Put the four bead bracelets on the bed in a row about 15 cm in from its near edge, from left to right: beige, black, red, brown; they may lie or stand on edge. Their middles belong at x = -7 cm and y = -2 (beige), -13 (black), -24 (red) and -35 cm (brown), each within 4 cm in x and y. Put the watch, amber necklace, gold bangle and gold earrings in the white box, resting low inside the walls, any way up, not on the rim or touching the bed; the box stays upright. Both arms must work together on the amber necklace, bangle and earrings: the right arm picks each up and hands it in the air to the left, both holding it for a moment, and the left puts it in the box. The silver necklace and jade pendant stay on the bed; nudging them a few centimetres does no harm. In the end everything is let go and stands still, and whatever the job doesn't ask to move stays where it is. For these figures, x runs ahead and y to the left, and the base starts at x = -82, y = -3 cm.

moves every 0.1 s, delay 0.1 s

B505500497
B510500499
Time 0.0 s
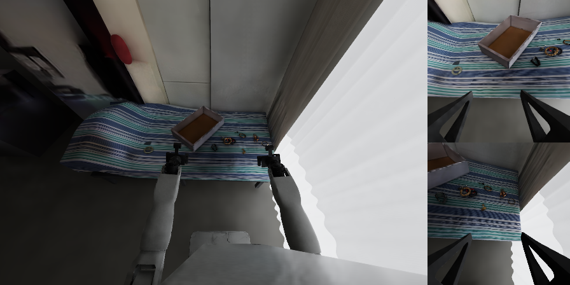C554 R590684360510563577598482501089e581649210 L442682363491563577599515499089e450649212 E500553

R499502499 B515500499
B518500499
B520501499
B520501499
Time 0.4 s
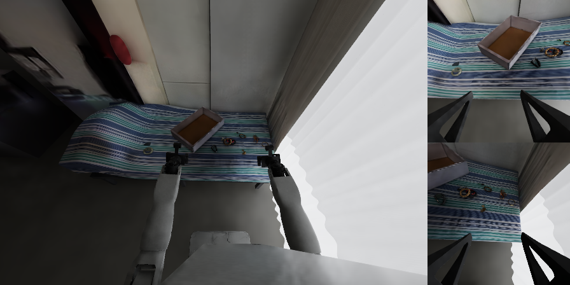C554 R583683358511563577598482501090e573648208 L435681362492563577599515498089e442648211 E500553

B520501499
B520501499
B520501500
B520501500
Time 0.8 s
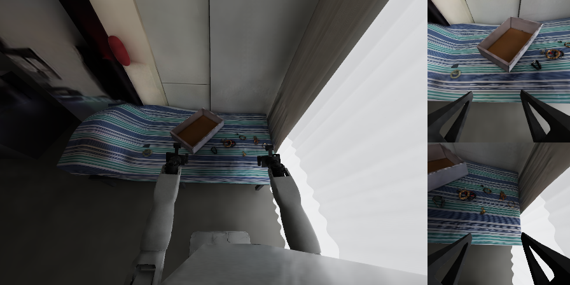C554 R590689359510563577598482501090e581654208 L442686361491563577599515499089e450654210 E500553

B520501499
B520501499
B520501499
B520501499
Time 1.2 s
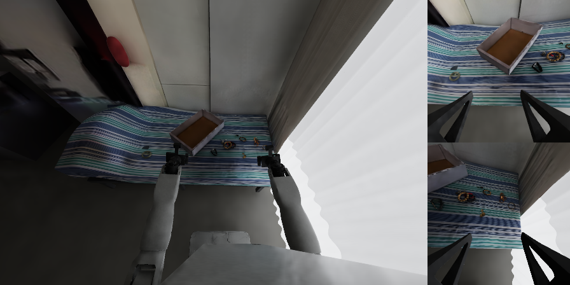C553 R589683361511563577598482500090e579648210 L442681365492563578599515498089e448648214 E500553

B521501499
B521501499
B521502500
B520502500
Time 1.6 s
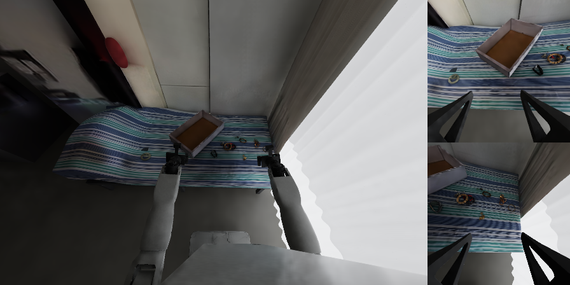C554 R592686361509563577598482503090e585651210 L445684362490563577599515500089e454651211 E500553

B520502499
B520501499
B520501499
B520501499
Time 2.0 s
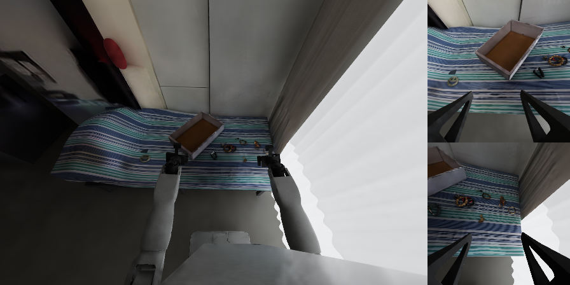C554 R589684361510563577598482501090e581649210 L442682363491563577599515499089e449650212 E500553

B520501499
B520501500
B520501500
B520501499
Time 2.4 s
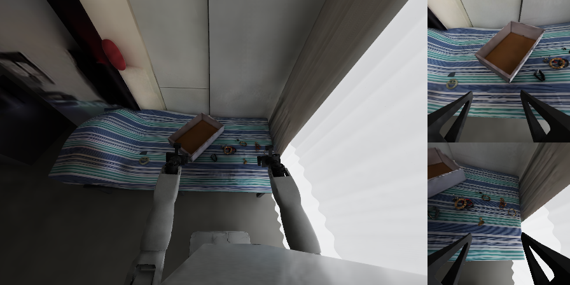C554 R587688354510563577598482502090e579653203 L439686356491563577599515500089e448654205 E500553

B521502499
B521502499
B521502499
B520502499
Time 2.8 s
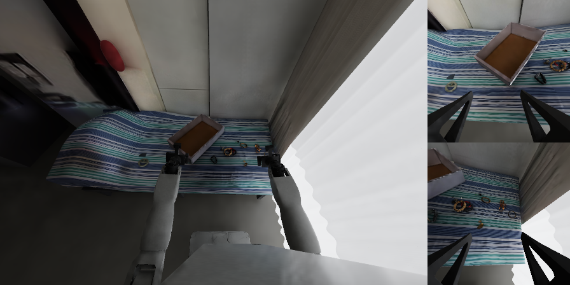C553 R587681362510563577598482502090e578646212 L439678365491563577599515499089e447646214 E500553

B520501500
B520501500
B520501499
B520501499
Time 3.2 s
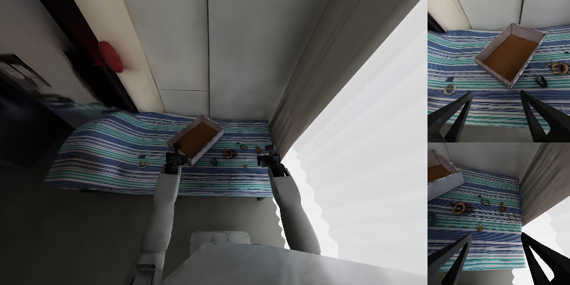C553 R589685362510563577598482502090e581651211 L442683364491563577599515499089e450651213 E500553

B520501499
B520501499
B520501499
B520501499
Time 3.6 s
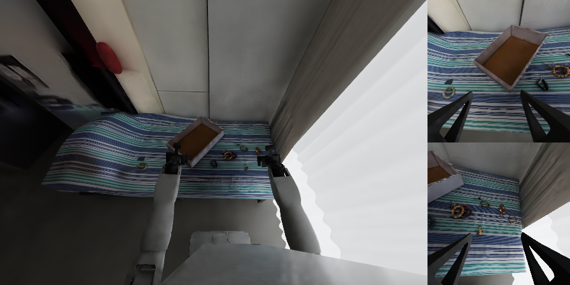C553 R584688357510563577598482501089e575653206 L437686360491563577599515499089e444654209 E500553

B521501499
B521502500
B521502500
B520502499
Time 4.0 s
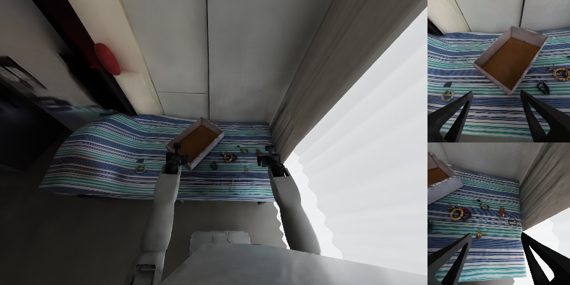C554 R587687361510563577598482502089e579653210 L439685363491563577599515500089e448653212 E500553

B520501499
B520501499
B520501499
B520501499
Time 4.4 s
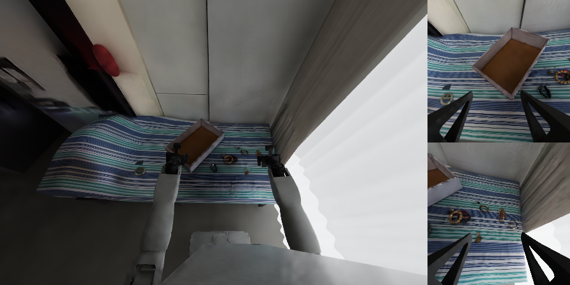C553 R583684363510563577598482502089e574649212 L435682365491563577599515499089e443650214 E500553

B520501500
B520501500
B520501499
B520501499
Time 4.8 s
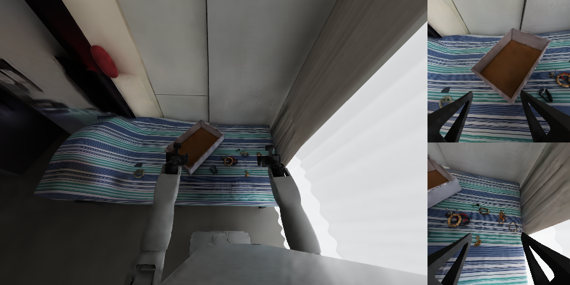C554 R587688362510563577598482502089e579654211 L439686363491563577599515500089e448654212 E500553

B521501499
B521501499
B521502499
B520502499
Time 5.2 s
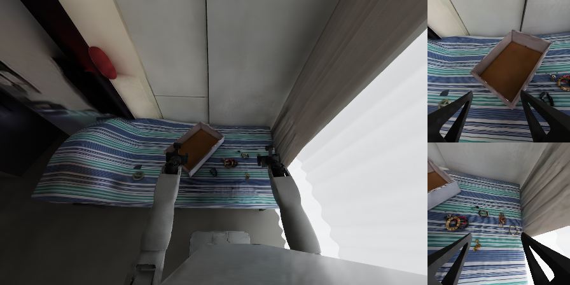C553 R590688359510563577598482502089e582653208 L443686362491563577599515499089e450653211 E500553

B520502500
B520501500
B520501499
B520501499
